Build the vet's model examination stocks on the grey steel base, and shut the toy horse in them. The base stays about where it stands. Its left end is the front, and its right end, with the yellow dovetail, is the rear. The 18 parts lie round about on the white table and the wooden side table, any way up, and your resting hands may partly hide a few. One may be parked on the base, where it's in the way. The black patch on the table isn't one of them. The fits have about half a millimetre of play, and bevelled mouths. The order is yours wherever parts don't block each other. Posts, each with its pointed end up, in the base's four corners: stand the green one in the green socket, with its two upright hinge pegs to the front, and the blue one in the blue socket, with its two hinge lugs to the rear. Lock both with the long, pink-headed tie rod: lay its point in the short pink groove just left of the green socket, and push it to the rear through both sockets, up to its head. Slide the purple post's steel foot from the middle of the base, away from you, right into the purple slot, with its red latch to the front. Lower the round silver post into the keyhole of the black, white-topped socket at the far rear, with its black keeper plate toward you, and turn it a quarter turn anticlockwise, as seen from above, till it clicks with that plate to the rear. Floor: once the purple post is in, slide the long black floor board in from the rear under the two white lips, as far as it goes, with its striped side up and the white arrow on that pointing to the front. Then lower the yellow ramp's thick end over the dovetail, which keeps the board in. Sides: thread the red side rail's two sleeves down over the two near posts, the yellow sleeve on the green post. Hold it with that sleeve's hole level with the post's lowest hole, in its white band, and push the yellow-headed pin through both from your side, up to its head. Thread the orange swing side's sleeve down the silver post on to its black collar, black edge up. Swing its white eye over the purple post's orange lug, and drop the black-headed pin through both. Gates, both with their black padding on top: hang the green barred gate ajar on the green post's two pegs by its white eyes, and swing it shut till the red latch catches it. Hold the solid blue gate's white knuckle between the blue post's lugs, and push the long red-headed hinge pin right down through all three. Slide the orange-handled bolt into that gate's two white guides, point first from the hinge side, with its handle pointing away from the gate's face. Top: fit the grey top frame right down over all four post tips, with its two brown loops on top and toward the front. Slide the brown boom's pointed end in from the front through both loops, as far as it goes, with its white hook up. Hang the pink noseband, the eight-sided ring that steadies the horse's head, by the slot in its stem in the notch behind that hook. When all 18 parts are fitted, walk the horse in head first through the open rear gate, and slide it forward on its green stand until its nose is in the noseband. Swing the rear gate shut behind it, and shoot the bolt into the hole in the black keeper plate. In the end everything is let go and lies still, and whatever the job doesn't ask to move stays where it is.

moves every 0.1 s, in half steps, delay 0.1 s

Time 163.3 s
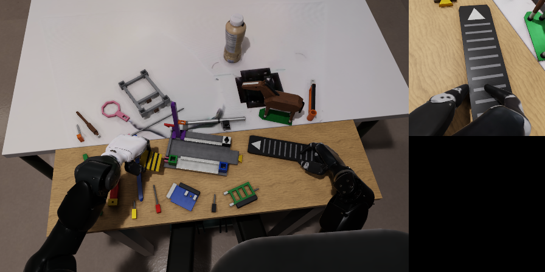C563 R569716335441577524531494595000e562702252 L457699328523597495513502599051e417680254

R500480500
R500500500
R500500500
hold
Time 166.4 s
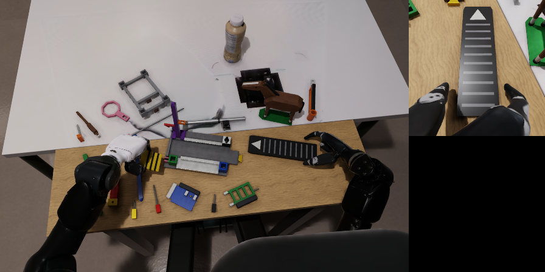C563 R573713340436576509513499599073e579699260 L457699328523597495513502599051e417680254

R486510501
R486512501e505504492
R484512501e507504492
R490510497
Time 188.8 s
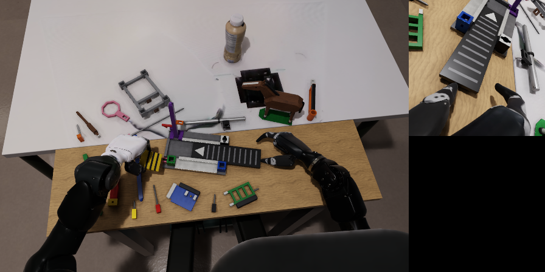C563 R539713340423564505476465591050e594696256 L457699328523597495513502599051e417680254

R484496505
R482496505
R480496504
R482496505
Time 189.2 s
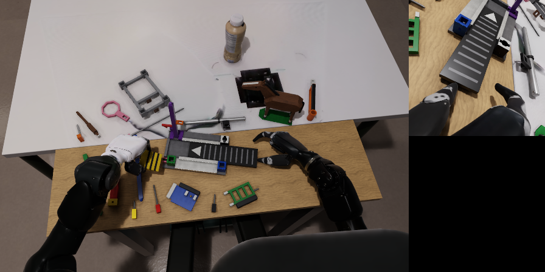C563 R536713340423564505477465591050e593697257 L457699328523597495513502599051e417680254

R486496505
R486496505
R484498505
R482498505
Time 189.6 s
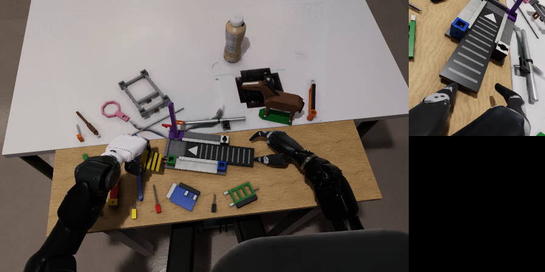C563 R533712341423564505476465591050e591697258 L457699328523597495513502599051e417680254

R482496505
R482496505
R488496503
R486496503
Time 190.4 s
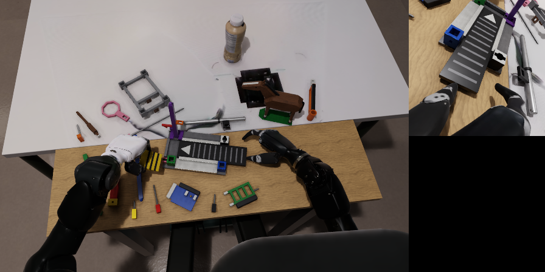C563 R528712342423564505476465591050e588697259 L457699328523597495513502599051e417680254

R486496505
R486498505
R486498505
R484498505
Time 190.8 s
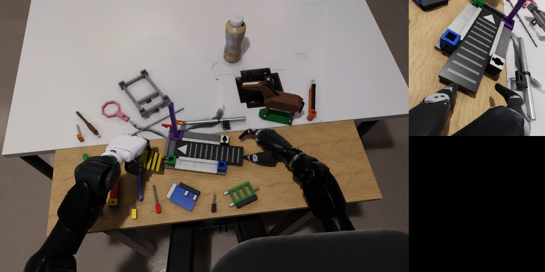C563 R526712342423564505476465591050e586697260 L457699328523597495513502599051e417680254

R488498503
R490500503
R492500503
R490500503
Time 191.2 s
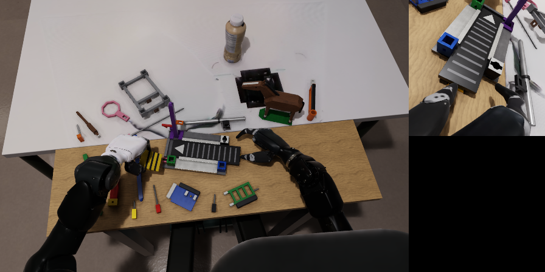C563 R524712342423564505476465591050e585697260 L457699328523597495513502599051e417680254

R490500503
R490500503
R494498504
R498498504
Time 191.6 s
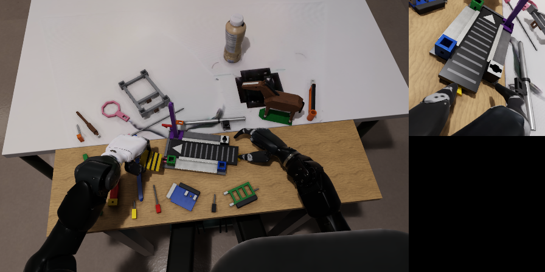C563 R522712343423564505476465591050e584697261 L457699328523597495513502599051e417680254

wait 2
R504500500
R510500499
R516500497
R518500497
R520500498
R514500497
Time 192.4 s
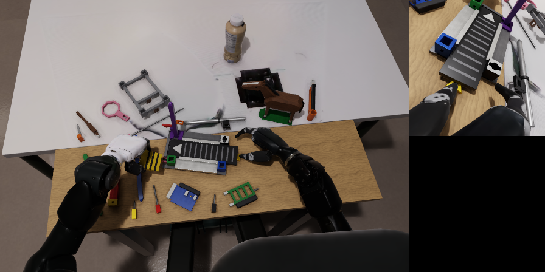C563 R525711343423564506477464591050e585697260 L457699328523597495513502599051e417680254

R508500497
R504500496
R502500498
hold
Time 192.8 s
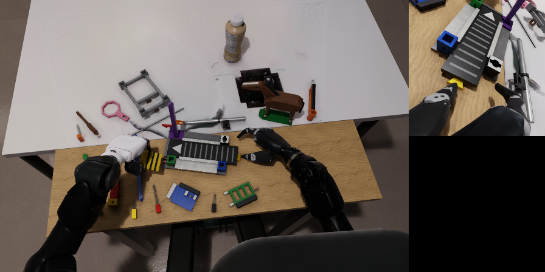C563 R525711343423564505477464590050e585697260 L457699328523597495513502599051e417680254

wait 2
R496502502
R490502503
R486502505
R488502505
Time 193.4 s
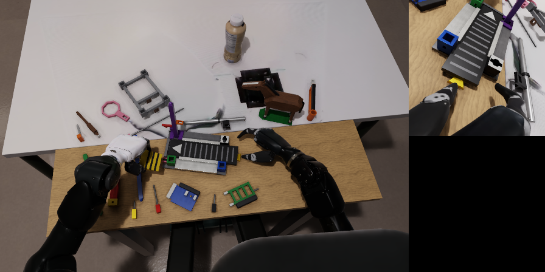C563 R525712343423564505477465591050e585697260 L457699328523597495513502599051e417680254

R486500505
R488498505
R488498503
R488498503
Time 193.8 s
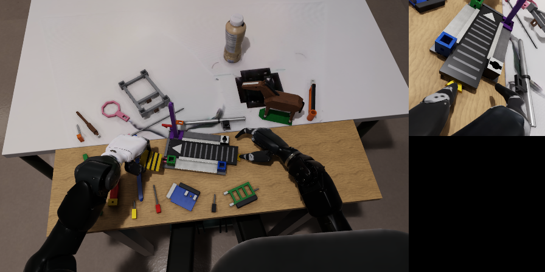C563 R523712343423564504476465591050e584697261 L457699328523597495513502599051e417680254

R488498503
R488498505
R488498505
R492500505
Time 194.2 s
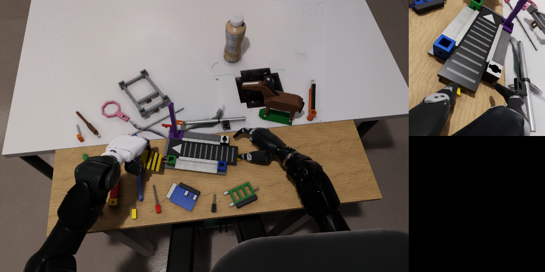C563 R522712343423564505476465591050e583697261 L457699328523597495513502599051e417680254

R494500504
R496500502
R496498502
R496498504
hold
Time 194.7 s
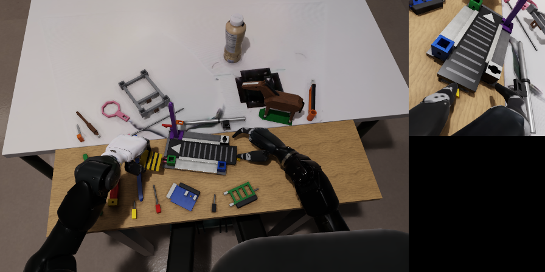C563 R522712343423564505476465591050e583697261 L457699328523597495513502599051e417680254

hold
R504498500
R510498499
R514500497
R518500497
R522500498
R518502497
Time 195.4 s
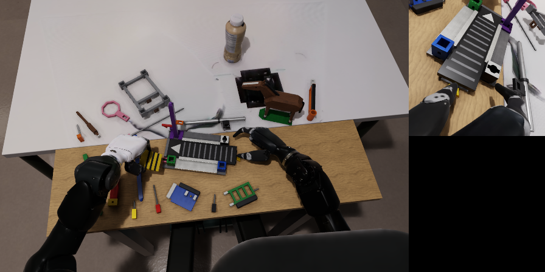C563 R523711344423564505477464590050e584697261 L457699328523597495513502599051e417680254

R510502497
R506502496
R506502498
R506502498
R506502496
R504502496
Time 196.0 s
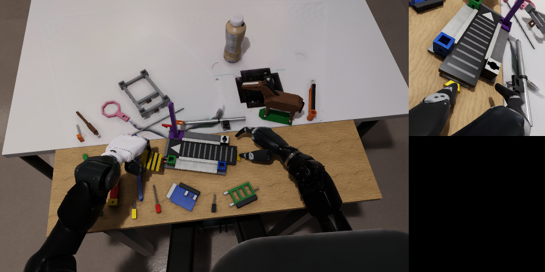C563 R524712343423564506477464591050e585697261 L457699328523597495513502599051e417680254

hold
hold
hold
R522484506502504502500 L529496510502502498490
R545468510506508504500 L557492520504502496490
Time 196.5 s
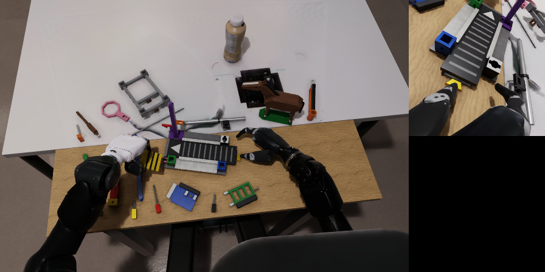C563 R525711343422563506477464590050e586697260 L458699328523597496513501599051e419680255

R559462513510512505500 L574488528507504492490
R561464511510512505500 L580486524507504492490
R560464509512512505500 L577484522506502494490
R560462509512512505500 L579484518506504494490e568522527
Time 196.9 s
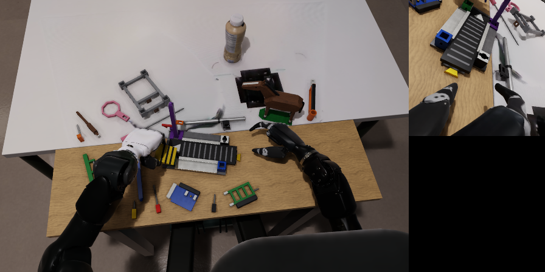C563 R537702346421558517486456589050e591697258 L473697333526597500514496599051e428683260

R556458504514512505500 L579486510506504496490e575526522
R556454502516514503500 L586488501506504496490
R552454500516514503500 L583488496506506498490
R550452496516514505500 L582488506506502498490
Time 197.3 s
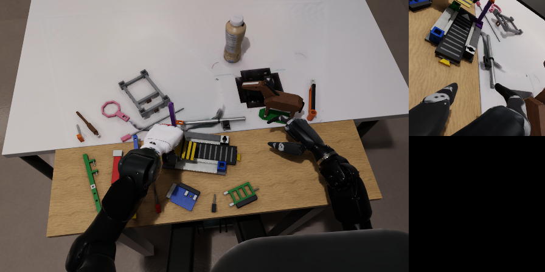C563 R547692346421553529495447584050e595697254 L487695334526596504516491598051e441686264

R551450494518516505500 L579488520506498498490e593518517
R547454494518514505500 L573488522506498496490e597518512
R543456491516514505500 L578488524501500492490
R543454491518516505500 L572488532500498494490
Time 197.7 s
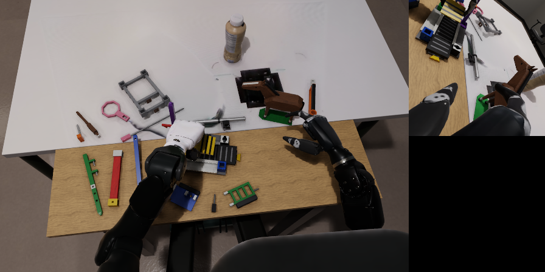C563 R556682345422546543505437577050e597698250 L500694339527596507513489598051e456687267

R541452491518516505500 L567482539502498496490e585490521
R541452487518514505500 L576488530e593492513
R541448487517516507500 L589496517496502494490
R541450487517516507500 L583500513496502494490
